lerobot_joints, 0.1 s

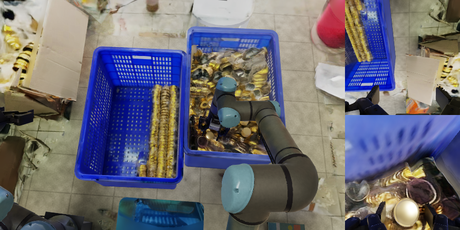R joints 97 -57 97 -107 -84 16, 489 -178 280, -42 7 -91, 18 98 0, 63. L joints 73 -127 111 -103 -82 -15, 373 459 729, 50 -1 -87, 0 100 -1, 88. Camera 132 -45 1550, 33 4 -94, 11 -99 0
{"right_j1.pos": 96.7, "right_j2.pos": -56.7, "right_j3.pos": 97.2, "right_j4.pos": -106.8, "right_j5.pos": -83.5, "right_j6.pos": 15.9, "right_grip.pos": 72, "left_j1.pos": 72.6, "left_j2.pos": -127.1, "left_j3.pos": 111.1, "left_j4.pos": -103.5, "left_j5.pos": -82.2, "left_j6.pos": -15.0, "left_grip.pos": 100}

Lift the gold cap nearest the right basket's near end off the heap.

{"right_j1.pos": 96.7, "right_j2.pos": -56.7, "right_j3.pos": 97.3, "right_j4.pos": -106.9, "right_j5.pos": -83.5, "right_j6.pos": 16.0, "right_grip.pos": 66, "left_j1.pos": 72.6, "left_j2.pos": -127.1, "left_j3.pos": 111.1, "left_j4.pos": -103.5, "left_j5.pos": -82.2, "left_j6.pos": -15.0, "left_grip.pos": 100}
